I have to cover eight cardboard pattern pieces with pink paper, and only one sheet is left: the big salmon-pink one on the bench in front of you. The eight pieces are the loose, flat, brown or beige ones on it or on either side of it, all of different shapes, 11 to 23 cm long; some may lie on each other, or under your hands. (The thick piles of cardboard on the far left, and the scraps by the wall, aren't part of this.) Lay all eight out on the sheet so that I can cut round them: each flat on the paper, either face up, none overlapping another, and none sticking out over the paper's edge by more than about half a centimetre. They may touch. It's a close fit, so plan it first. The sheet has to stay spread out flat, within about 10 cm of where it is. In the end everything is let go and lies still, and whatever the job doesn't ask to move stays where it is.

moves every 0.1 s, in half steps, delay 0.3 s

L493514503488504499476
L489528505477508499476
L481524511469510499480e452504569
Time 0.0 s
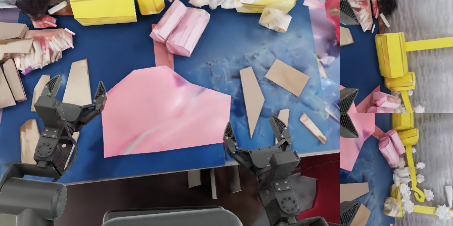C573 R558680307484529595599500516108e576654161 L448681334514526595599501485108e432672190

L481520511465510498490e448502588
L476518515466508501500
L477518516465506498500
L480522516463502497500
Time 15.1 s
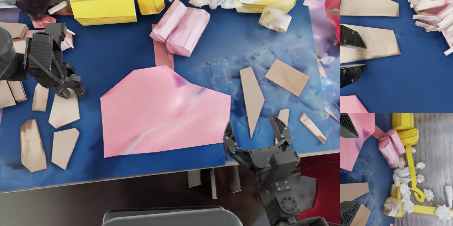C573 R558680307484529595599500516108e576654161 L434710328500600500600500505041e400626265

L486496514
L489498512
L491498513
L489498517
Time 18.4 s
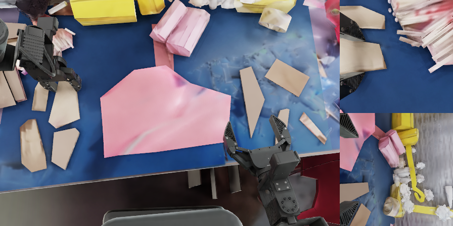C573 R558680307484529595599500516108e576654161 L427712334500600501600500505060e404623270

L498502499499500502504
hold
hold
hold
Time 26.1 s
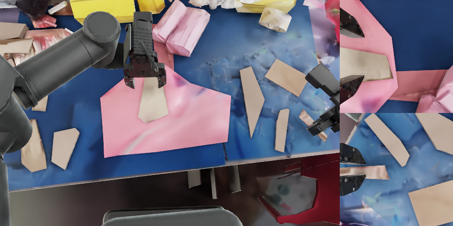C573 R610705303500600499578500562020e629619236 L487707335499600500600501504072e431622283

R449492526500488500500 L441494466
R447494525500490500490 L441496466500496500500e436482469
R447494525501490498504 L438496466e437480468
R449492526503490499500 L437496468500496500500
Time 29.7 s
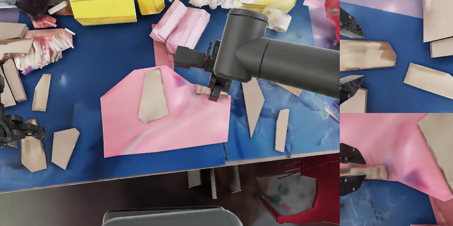C573 R540707330500600500526500597021e587602283 L406709292500600500597500526072e374609229

R498500499500500500504
R498504499 L497506501
R497510498 L497512501
R497514498500502500490 L497516501
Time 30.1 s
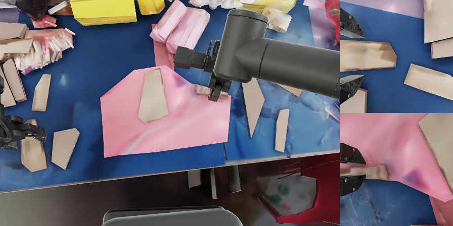C573 R540707330501600500526500597021e587602283 L406709292500600500596500526072e374609228

R497516498 L499516502498498499500
R499512497500502500504 L500510500
R499506497 L500504500
hold
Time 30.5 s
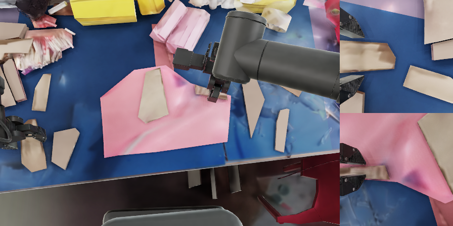C573 R539709330501600500526500597021e587603283 L405711292500600500596500527072e375609229

R500500500500500500490
hold
R500500500500500500504
R500500500500500500540 L503502499500500500479
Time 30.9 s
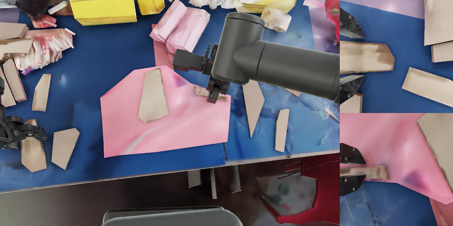C573 R539710330501600500526500596021e587604283 L405712292500600500596500528072e375610229

R500500500500500500540 L503504499500500500479
R500500500500500500540 L500502500500500500483
R500500500500500500540 L498502499500500500493
R500500500500500500533 L498500499500500500494
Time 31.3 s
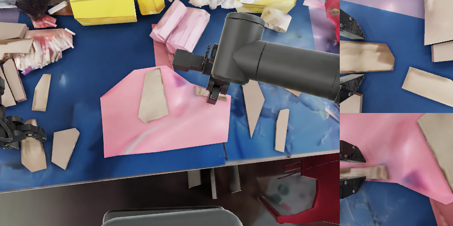C573 R539710330501600500526500596037e587604283 L405712292500600500596500528063e375610229

R500500500500500500523 L498500499500500500494
R500486500500500500510 L498478499500500500494
R500470500 L499454497500500500504
R526466508500502500500 L524454514
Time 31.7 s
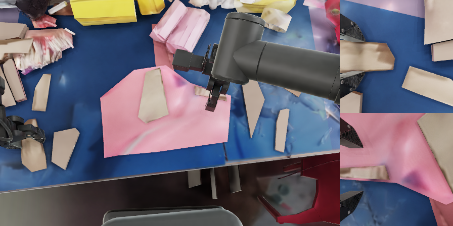C573 R539710330501600500526500596084e587603283 L405712292500600500596500528057e375609229

R552472516502504501500 L550470526
R570482521502506501500 L567482530503504499500
R570486518500508500500 L565484529
R572490519500508500500 L565488529
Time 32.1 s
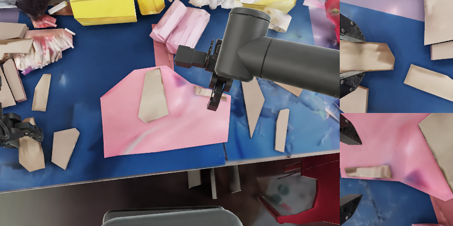C573 R540706330500600499527501596091e588601283 L406707292500600499596500529057e374608228

R572492519501508498500 L565490529502504501500
R574496518501508498500 L565492529
R572496519500508500500 L567494530
R573498520500510500500 L565494529
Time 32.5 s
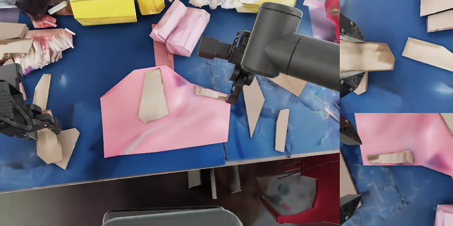C573 R556703334500600500532500595091e597598278 L421704297500600500596500527057e377610236

R573498520501510498500 L566494527
R572500519500508500500e527510482 L566496527501502498500
R572500519500508500500e527512482 L566496527
R571504516500508500500 L562498529500502500500
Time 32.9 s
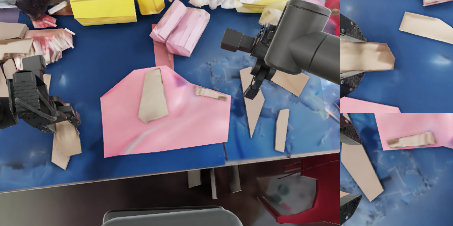C573 R569702338500600500537500593091e602597275 L433704303499600500596501526057e381613245

R568506517500508500500 L562498529
R569510515500508500500 L560500528
R563512513500508500500 L553500526502502501500
R548510508500506500500 L538500518
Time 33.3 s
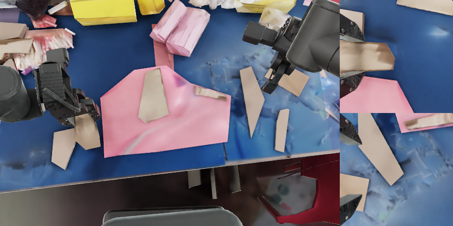C573 R583702341500600500541500591091e606599272 L447704307500600499597500525057e387616254

R534514506500506500500 L531500516
R526518505500506500500 L526502515
R521518502 L521502512
R511512502500506500500 L514504507
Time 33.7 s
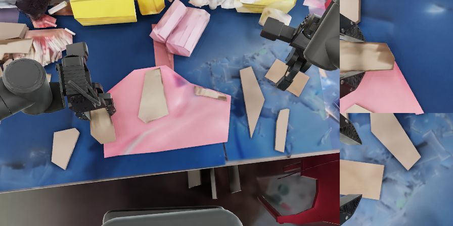C573 R594704344500600500545500589091e608600271 L456704311500600500597500523057e393618261

R509510504500508500500 L511504505500502500500
R508510503500508500500 L509504504e508490510
R508510503500508500500 L508504506e507486512
R506510502500508500500 L506504509
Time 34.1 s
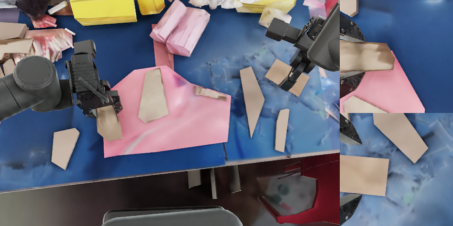C573 R597707345500600500549500587091e607602271 L460705313500600500597500523057e396618264

R506510502500506500500 L506506509
R506510502500506500500 L506508506502502501500
R506512502 L504510505
R502508501 L502508501
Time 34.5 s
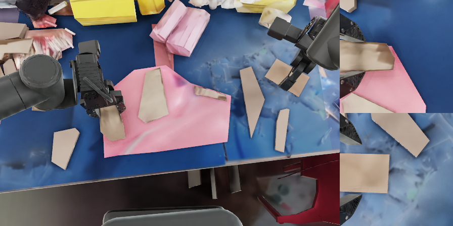C573 R599709345500600500554500584091e606604272 L462706314500600500597500522057e398617266

hold
hold
hold
hold
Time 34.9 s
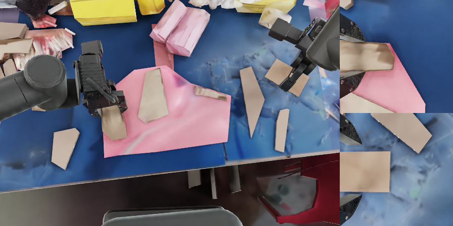C573 R600711345500600500556500583091e606605272 L463708314500600500598500522057e399618267

R499504502 L500506500
R500508500 L499512497
R498510499 L499514497
R498510499 L499514497
R498510499 L498514499
R500506500 L498510499
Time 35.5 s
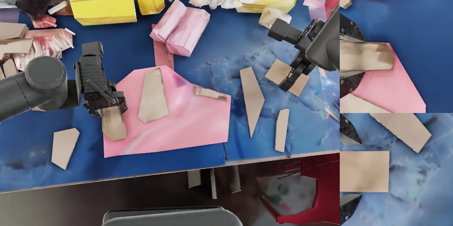C573 R600712345500600500556500583091e606605272 L463709314499600500598500521057e399618267

hold
hold
hold
hold
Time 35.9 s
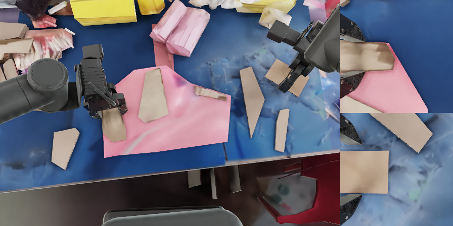C573 R600713345500600500556500583091e605606273 L463711314499600500598501521057e399619267

hold
hold
R500500500500502500478 L502500501501498498514
R500500500500502500478 L502500501501498498514
R500500500500500500482 L501498498498500499512
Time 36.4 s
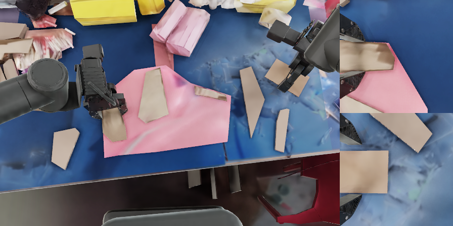C573 R599713345500600500556500583091e605606273 L463711314499600500598501521057e399619267

R501502498500500500492 L501498498500500500505
R501502498498500499492
R501502498498500499492 L499498502
R501482498 L499484502
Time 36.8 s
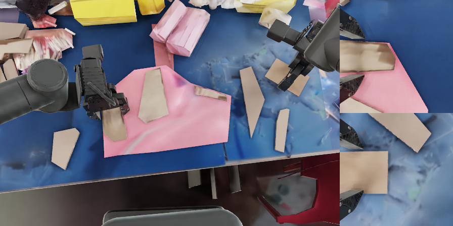C573 R599713345500600500556500583078e605606273 L463712314500600500598500522070e399619267

R501462498 L500470500e496478502
R479458488502508501490 L490470493500504500500e486476493
R455468477503514499490 L475480483
R436478469500518500490 L469486474500506500500
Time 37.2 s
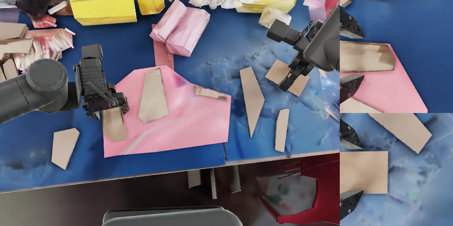C573 R599711345500600499556501583078e605606273 L463710314500600500597500522070e398619266

R435482471501520503490 L470486473500508500500
R435488468501522503490 L471488476500508500500
R437492465499522502490 L469490474500508500500
R434494466499520502490 L469492474500508500500
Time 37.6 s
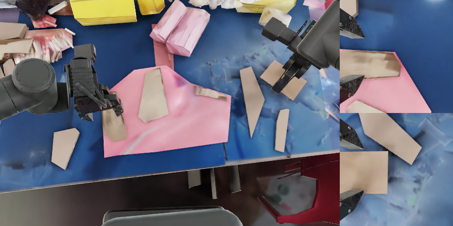C573 R592706340501600500565499576078e607603272 L458706310500600500598500519070e394615263

R433496467501522503490 L469494474500508500500
R433498467501522503490 L469496474500508500500
R437498468501522503490 L469496474500508500500
R437500465498522503490 L470498473500508500500
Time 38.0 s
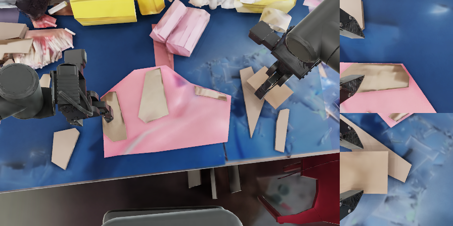C573 R580705333501600500577499564078e606606272 L452704305500600500599500514070e389613258

R440502464498524503490e499498502 L470498473500508500500
R442502468499524502490e503488499 L468500472500508500500
R453500466499522497490 L467500473500508500500
R448500466501522498490 L470502473500506500500
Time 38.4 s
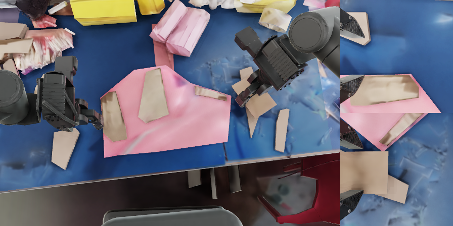C573 R567704326500600500586500551078e605612272 L446703300500600500600500508070e385612252

R445502463500522500490 L470502473500506500500
R445504461497520501490 L470502473500508500500
R451506465497518501490 L472502477500508500500
R463506476500512500490 L482502483
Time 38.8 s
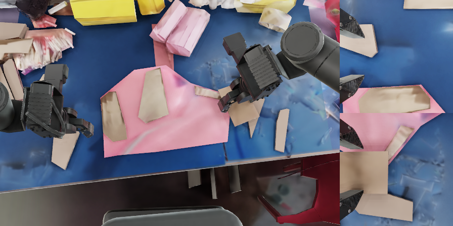C573 R556704319500600500594500535078e606612272 L439703295500600500600500503070e381611246

R468506479500512500490 L482506483500504500500
R472506481500516500490 L482510481500506500500
R477506484499514502490 L483510482
R483506489499516502490 L489508483498506499500
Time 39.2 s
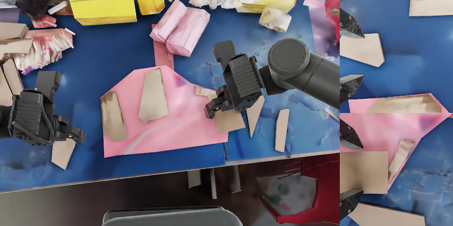C573 R547705314500600500597500523078e606613271 L434704292500600501600500499070e379610242

R490504493500520500490 L492508487498508499500
R490504493500522500490 L492508490498508499500
R487506494499522502490 L491510492500506500500
R487508494501522503490 L491510492499506502500
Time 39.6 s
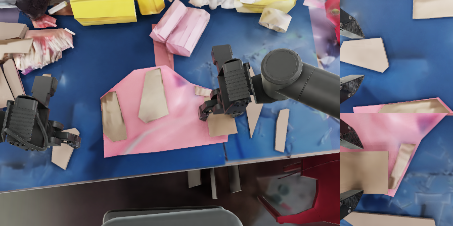C573 R543706311500600500599500511078e607615270 L431705289500600501600500495070e378610239

R492508494502522501490 L493510488497508501500
R493508496500518500490 L496512492498506499500
R492508494499516502490 L494514494500504500500
R494504498499508502490 L496510495
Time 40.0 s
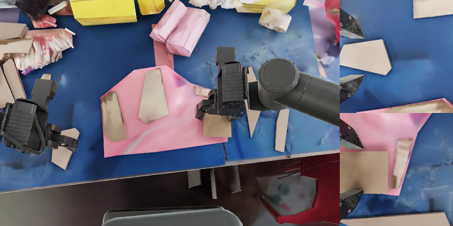C573 R542708310500600500600500494078e607617269 L430707288500600500599500490070e378610238

R497502498 L499506494
L501502496
R498498503 L501502496
R498498503 L499502497
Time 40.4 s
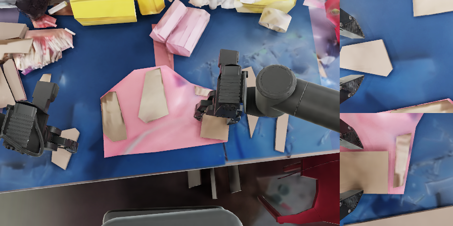C573 R541709309500600499599500486078e608619268 L429708287500600501599500487070e378610238

R498498503 L499502497
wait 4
R500506500 L500506500
R500512500 L500510500
R503516499 L502514501
R504518498 L502512501
R504512498 L502508501
R502506497
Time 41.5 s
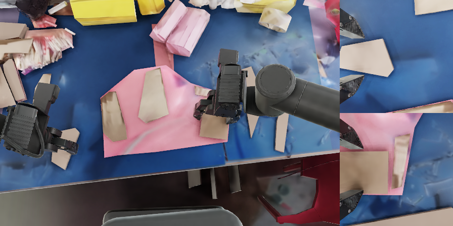C573 R541710310499600500599501486078e607619268 L429710287500600500599500487070e378610239

R501504498
R501504498
R501504498
R502504497
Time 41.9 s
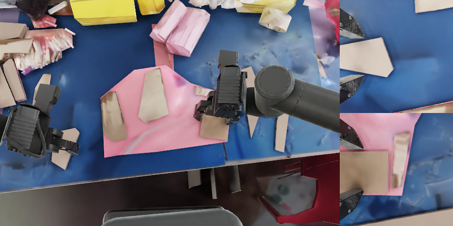C573 R541712310499600500599501486078e607620268 L429711286500600500599500487070e378611239

hold
hold
hold
hold
hold
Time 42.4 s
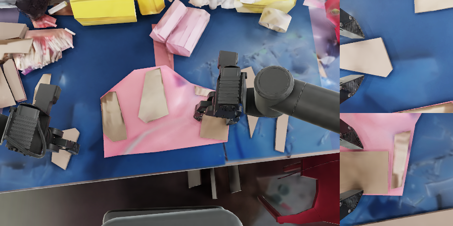C573 R541712310500600499599500486078e607620268 L429711287500600500599500487070e378611239

hold
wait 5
R499500502501502498514 L500500500500500500479
R499500502501502498509 L500502500500500500479
R498500499500500500507 L500502500500500500483
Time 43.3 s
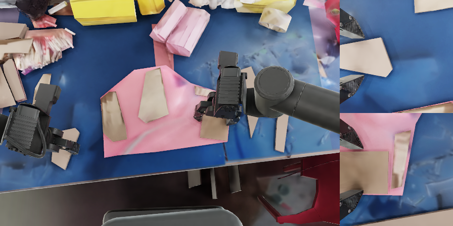C573 R541712310500600499599500486078e607620268 L429711287500600500599500487070e378611239

L500502500500500500492
L500502500500500500492
L500502500500500500492
R502484501e502482504 L500484500
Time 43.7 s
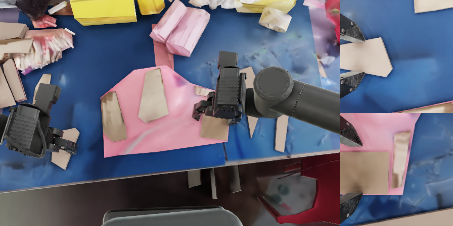C573 R541712310500600500599500485086e607620268 L429711287500600500599500487057e378611239

R500470500e505476503 L501466498
R519466501 L521462519
R538472497 L541470539
R550476493 L552480552501498498490
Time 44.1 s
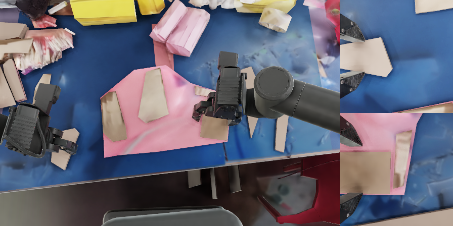C573 R541711309500600499599500485086e608618268 L429710286500600500599500487057e378611240

R548476493 L550484551
R550480493 L550488551502496501490
R550484493502502501500 L550490551
R550488493 L552494549502496501490
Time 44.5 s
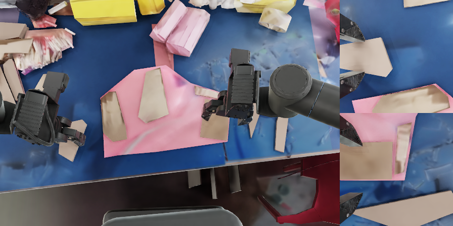C573 R548706308500600499599500485086e613615264 L437705293501600499599499488057e381611246

R550492493 L552494552
R552494494500502500500 L553494550
R553496492 L550494551501496498490
R553496492 L552496549
